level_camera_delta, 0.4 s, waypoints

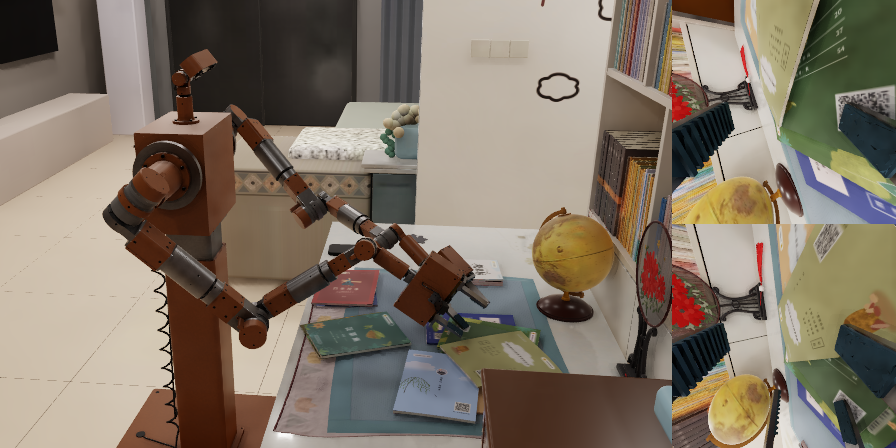R 310 765 1463, 82 51 -26, -48 86 15, 88. L 340 807 1567, 63 53 -57, -39 85 36, 88. Base. Head 0 52. Camera 877, 0 34 94, 100 0 0

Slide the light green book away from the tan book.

R566503481501496504501 L500500500500500500499 B500500500
